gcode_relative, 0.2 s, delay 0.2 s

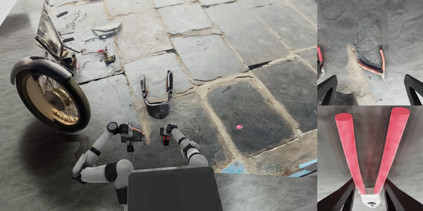R 514 -84 20, 28 -4 -96, 11 99 -1, 37. L 365 166 280, 3 -1 -100, 2 100 -1, 89. Camera -131 15 1461, 54 -3 -84, -8 -100 -1

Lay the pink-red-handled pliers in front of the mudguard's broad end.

T1 G91 G1 X-0.3 Y0.7 Z-5.2 A0.1 B-0.2 C0.0 S20.1
